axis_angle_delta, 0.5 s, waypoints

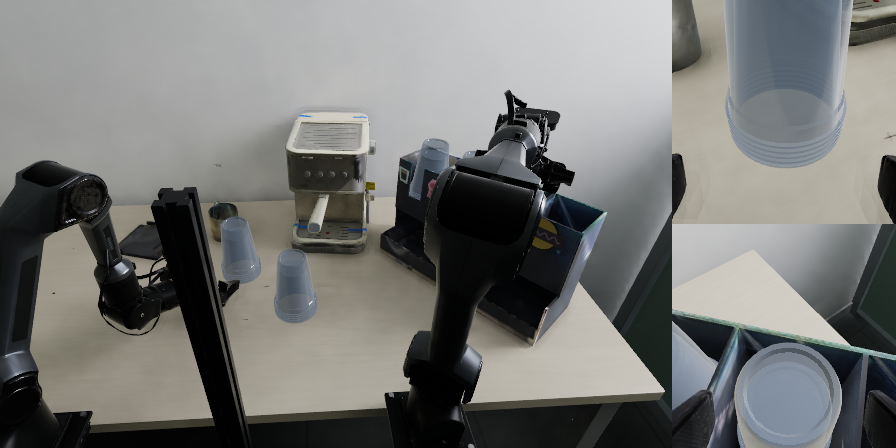R 319 -526 288, 60 -46 -66, -61 -80 0, 79. L 350 94 44, 78 -48 -40, -52 -85 0, 99. Camera -363 -133 664, 82 -5 -56, -6 -100 0

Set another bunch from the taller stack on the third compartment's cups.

right position: -6.3 4.9 5.5; rotation: 0.01 0.08 1.00 0.5; gripper: 8.0
left position: 0.0 0.0 0.0; gripper: 10.0
